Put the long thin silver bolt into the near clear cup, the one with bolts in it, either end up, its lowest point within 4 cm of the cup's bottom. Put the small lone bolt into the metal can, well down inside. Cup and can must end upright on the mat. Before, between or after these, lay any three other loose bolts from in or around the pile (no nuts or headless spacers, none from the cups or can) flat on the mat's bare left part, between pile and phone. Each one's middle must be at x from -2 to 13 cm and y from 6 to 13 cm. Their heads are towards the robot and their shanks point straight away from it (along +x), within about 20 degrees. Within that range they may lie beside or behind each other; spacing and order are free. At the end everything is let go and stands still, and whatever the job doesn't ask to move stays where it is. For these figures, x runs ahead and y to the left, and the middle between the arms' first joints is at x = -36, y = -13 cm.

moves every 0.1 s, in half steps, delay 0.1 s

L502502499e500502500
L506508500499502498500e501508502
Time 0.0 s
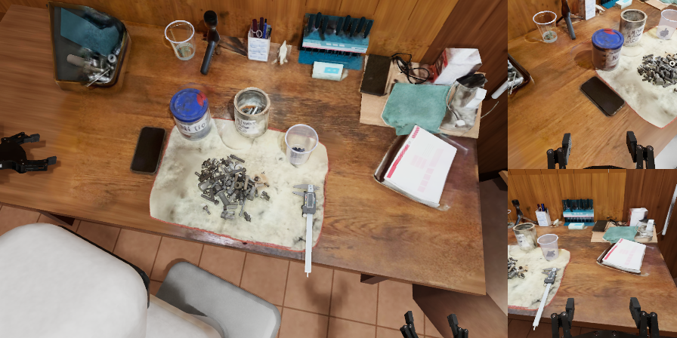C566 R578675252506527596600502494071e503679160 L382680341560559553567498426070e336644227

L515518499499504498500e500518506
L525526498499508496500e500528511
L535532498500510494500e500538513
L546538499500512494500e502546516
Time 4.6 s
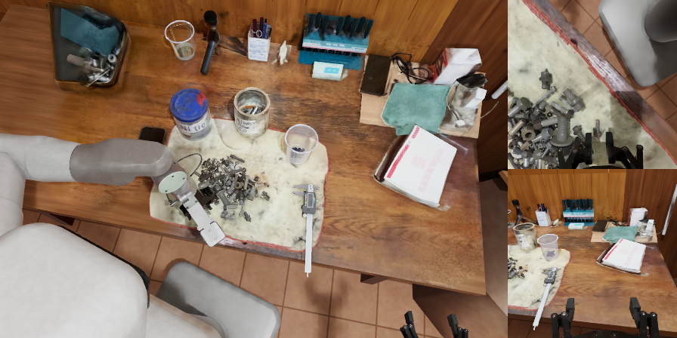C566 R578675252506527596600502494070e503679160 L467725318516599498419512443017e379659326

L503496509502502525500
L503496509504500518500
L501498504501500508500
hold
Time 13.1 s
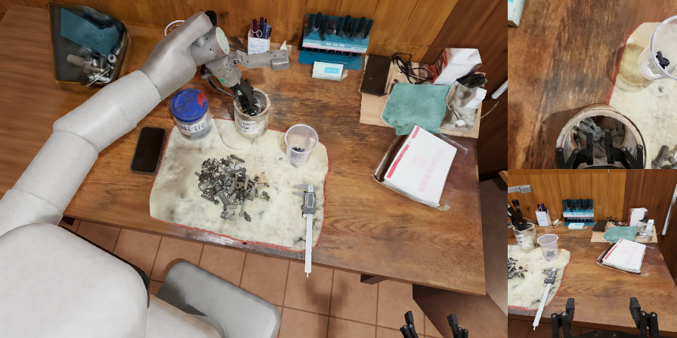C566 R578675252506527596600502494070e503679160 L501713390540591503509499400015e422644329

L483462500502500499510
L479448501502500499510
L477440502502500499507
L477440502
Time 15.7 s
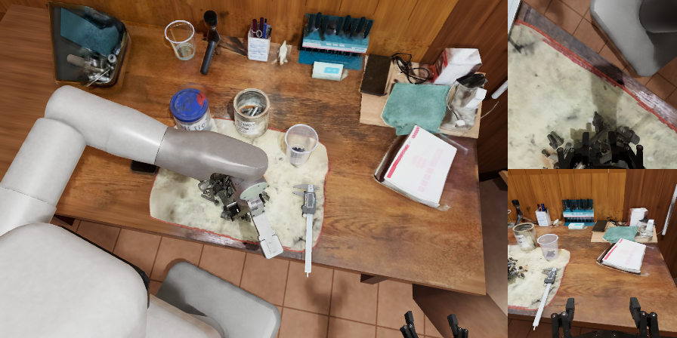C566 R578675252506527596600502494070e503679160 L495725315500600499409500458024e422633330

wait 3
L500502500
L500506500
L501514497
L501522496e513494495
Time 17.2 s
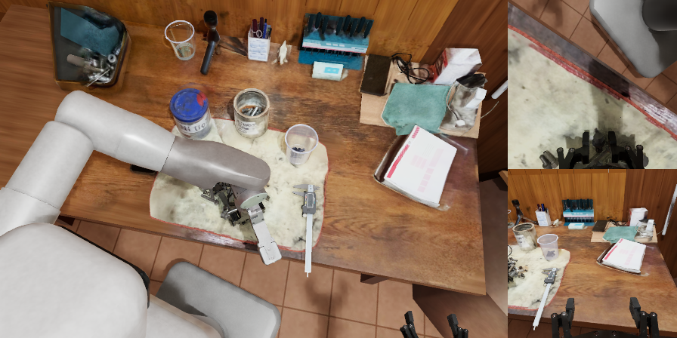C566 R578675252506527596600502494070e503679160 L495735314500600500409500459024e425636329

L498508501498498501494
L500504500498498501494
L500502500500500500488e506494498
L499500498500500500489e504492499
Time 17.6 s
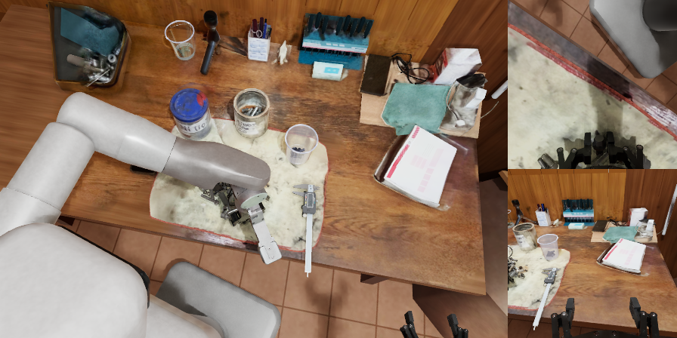C566 R578675252506527596600502494070e503679160 L495736314500600500409500458017e425636329

L500500500500500500491
L499500498498500501494
L500500500500500500494
L502492499500500500504
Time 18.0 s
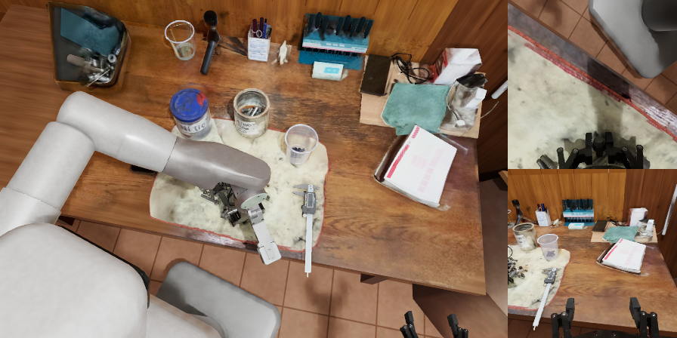C566 R578675252506527596600502494070e503679160 L495736314500600500409500459016e426636329

L502484499
L500466500
L500452500
L501444504
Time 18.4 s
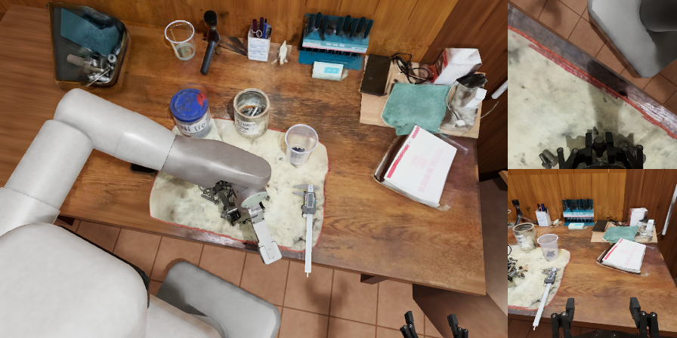C566 R578675252506527596600502494070e503679160 L495732314499600500409499459017e425633329

L501444504
L503456503
L501470502e501466496
L500486500e501476497
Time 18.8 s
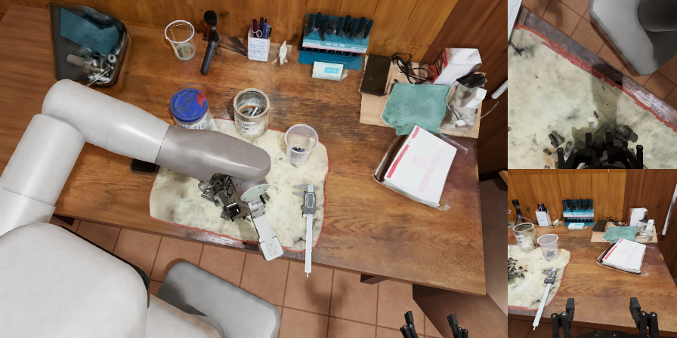C566 R578675252506527596600502494070e503679160 L495723314500600499409499458017e424628329

L499494504
hold
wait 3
L499500503e498500501
L500500511501504497500e491500503
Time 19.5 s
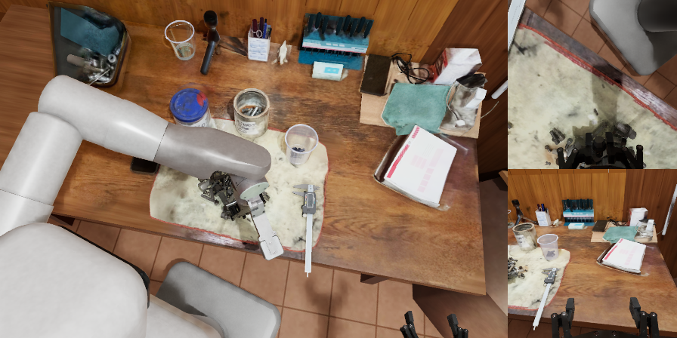C566 R578675252506527596600502494070e503679160 L495721314500600500409500459017e424625329

L500500523500510494500e481502507
L496500537499514492500e472502510
L491500548501516491500e463504511
L486498556501520491500e456506513
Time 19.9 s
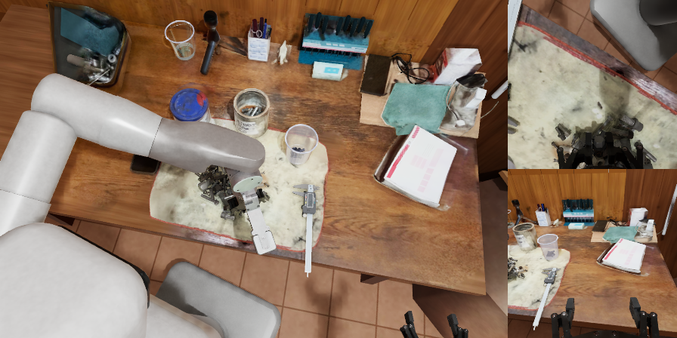C566 R578675252506527596600502494070e503679160 L495721320505600500405505469017e419625330

L479500560501524491500e450506513
L469500564502526493500e445506511
L460502567502528493500e440506510
L447504567502530495500e437508507
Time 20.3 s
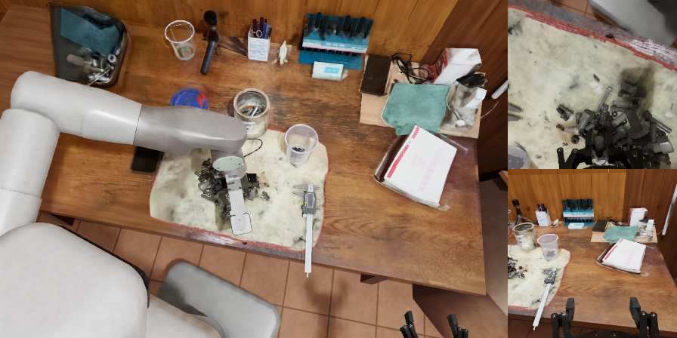C566 R578675252506527596600502494070e503679160 L491721330510599500401510488017e410626332

L437504569504530499500e434508506
L429506563504530501500e436510504
L421508559503528503500e436508499
L415508553502528506500e438508498
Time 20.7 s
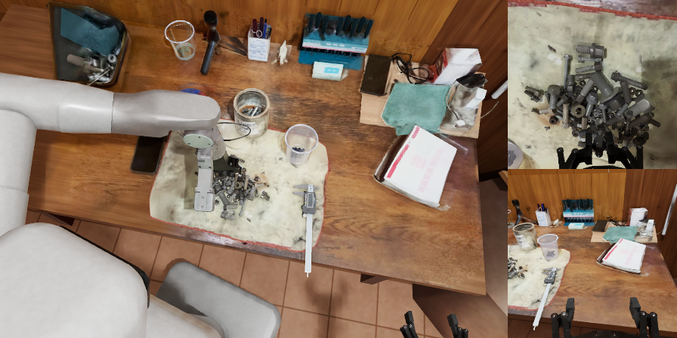C566 R578675252506527596600502494070e503679160 L478721343511599501401511512017e398627333

L413510548501528508500e443508495
L411510542501524508500e447508493
L415510536501520510500e451508492
L423508527501518508500e457506492
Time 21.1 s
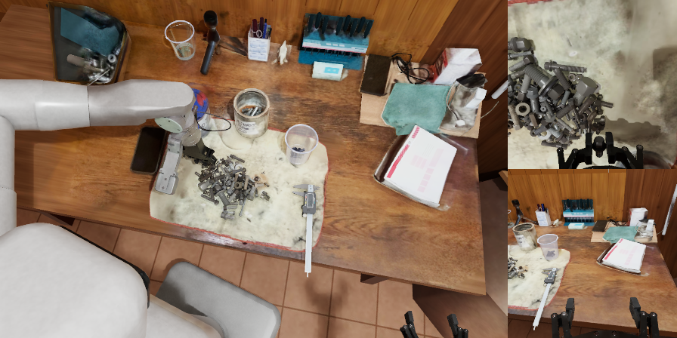C566 R578675252506527596600502494070e503679160 L459723353504600501406504535017e387629332

L437506520498514507500e466506493
L450504515498510507500e475504494
L470504512499504504500e486504496
L487502507e493502498
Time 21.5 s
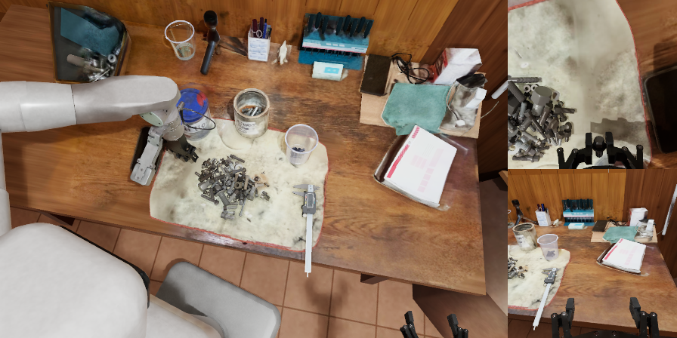C566 R578675252506527596600502494070e503679160 L450724356500600500409500542017e382629331

L495500504
hold
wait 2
L499504503
L499508503
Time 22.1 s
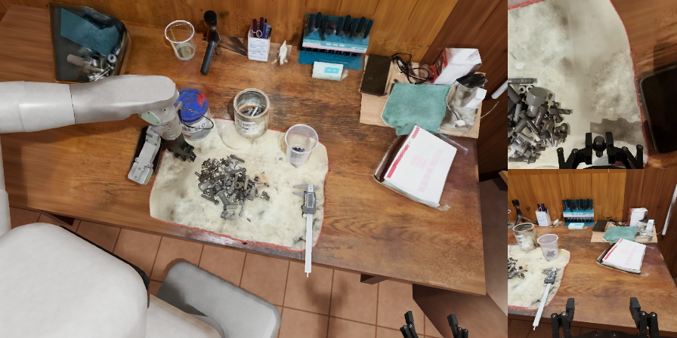C566 R578675252506527596600502494070e503679160 L449724356500600500409500542017e381630331

L498516501
L499522498
L499528498e510500503
L499530498e511500502
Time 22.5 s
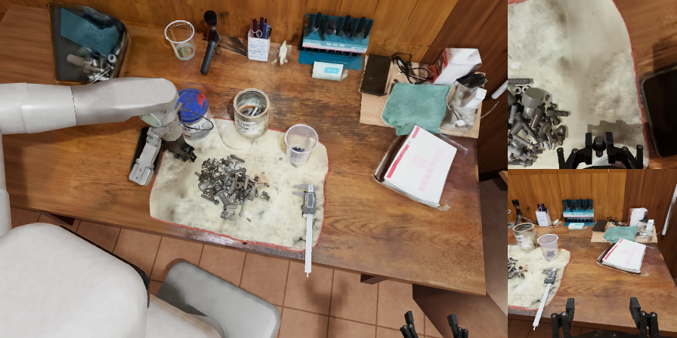C566 R578675252506527596600502494070e503679160 L449727356500600500409500542017e381631331

L496526501
L498526501
L499528498
L499528498
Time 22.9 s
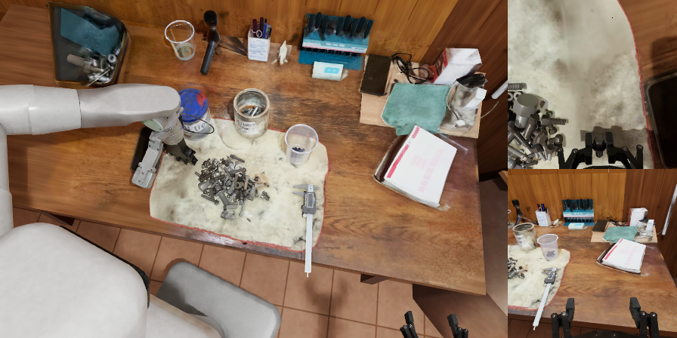C566 R578675252506527596600502494070e503679160 L449732357500600500409500542017e383632331

L499522498
L499516496
L499508498500500500514
L499504498500500500509
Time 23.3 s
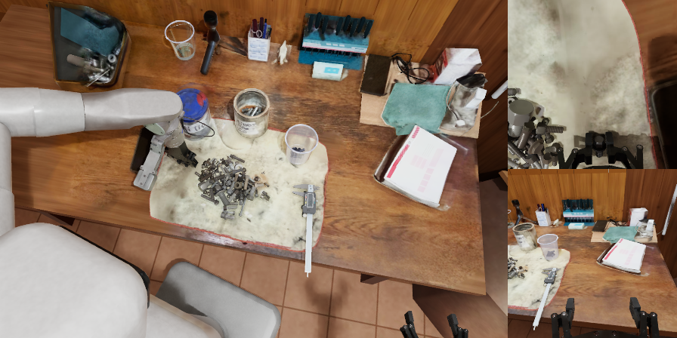C566 R578675252506527596600502494070e503679160 L448735356500600500409500542019e384633332

L499502498500500500506
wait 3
L500494500
L500486500
L500466500
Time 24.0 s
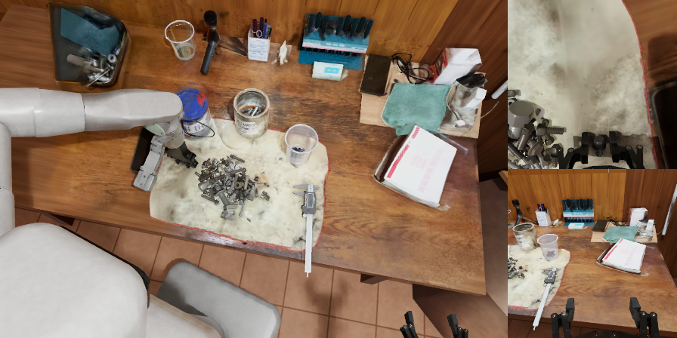C566 R578675252506527596600502494070e503679160 L448735356500600500409500542026e383633332

L501452502
L504446505502500499532
L506446504502500499532
L505458502502502499522
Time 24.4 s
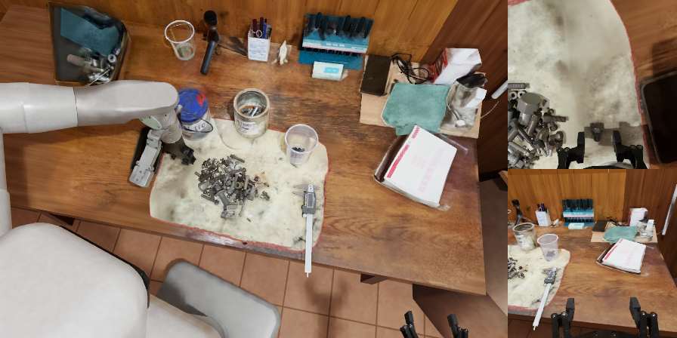C566 R578675252506527596600502494070e503679160 L448727356499600500409499542044e382630331

L503468503501500497505
L503484501
L501492504e504484499
L503496501e506486500
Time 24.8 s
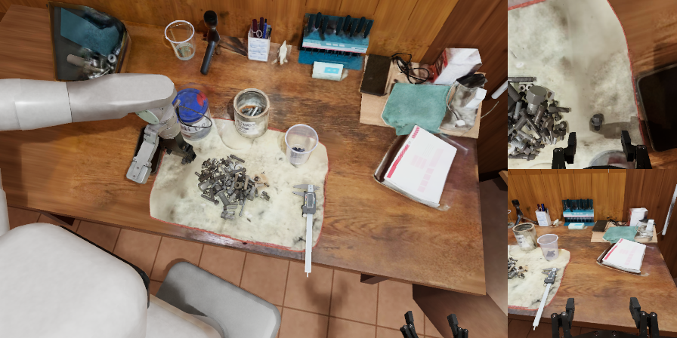C566 R578675252506527596600502494070e503679160 L448723356500600500409500542057e381627331

L501496502
L503496501
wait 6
L515502507503500501500e514502504
L557504523509502501500e549512513
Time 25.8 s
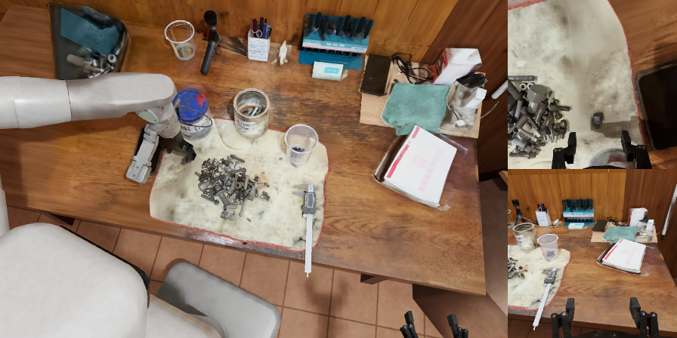C566 R578675252506527596600502494070e503679160 L449722357500600501409500542057e383626331

L609508532514502497500e587526518
L648512524515500495500e613540515
L661516505513498493500e621548506
L645516485507498491500e607546496
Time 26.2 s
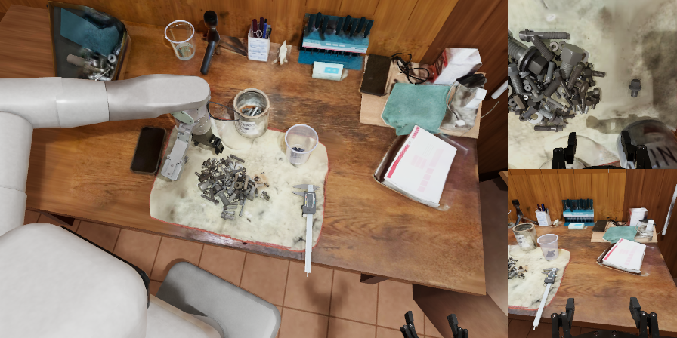C566 R578675252506527596600502494070e503679160 L471723362502599510409497541057e398630333

L596514479504500492500e569532493
L540510488e530516496
L508506497
hold
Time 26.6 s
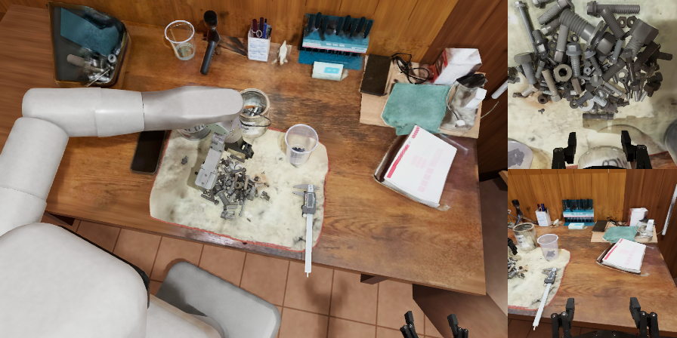C566 R578675252506527596600502494070e503679160 L487725360506599513409500541057e411636333

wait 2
L498504501
L498506501
L498514501
L499520503e512494498
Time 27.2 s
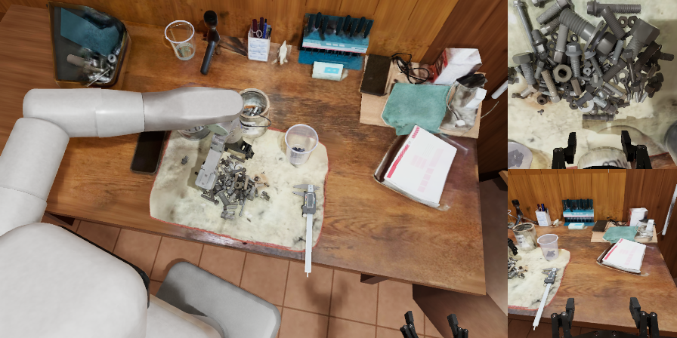C566 R578675252506527596600502494070e503679160 L487726360506599513409500541057e411636333

L498526501e516492497
L497522503
L498522501
L498524501
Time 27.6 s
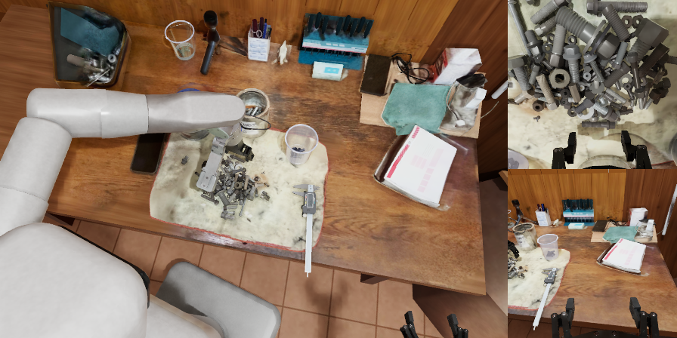C566 R578675252506527596600502494070e503679160 L488730360506599513409500541057e413636332

L497526499
L497524499
L499520498
L497514499
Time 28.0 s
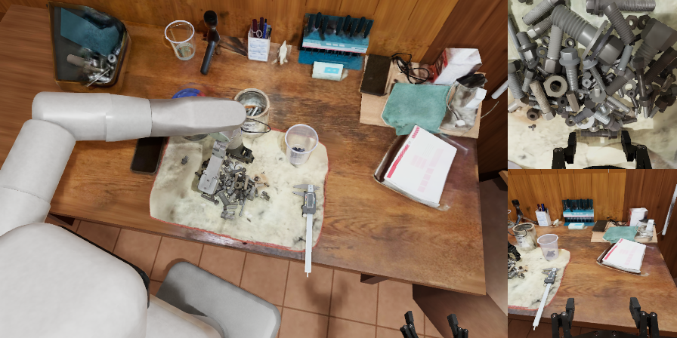C566 R578675252506527596600502494070e503679160 L488735360506599513409500541057e414638332

L497508499501500502494
L497504499501500502494
L498502501501500502488
L498502501498500501488
